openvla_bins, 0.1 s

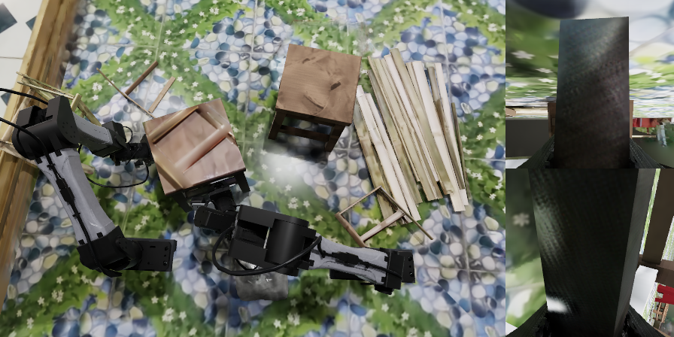R -114 52 854, -27 -63 73, -16 -71 -68, 36. L -312 -73 955, 75 -11 66, -31 -93 20, 31. Camera 1005, -2 -22 -97

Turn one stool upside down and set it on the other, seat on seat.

134 135 125 127 129 133 0 137 132 127 127 128 133 0
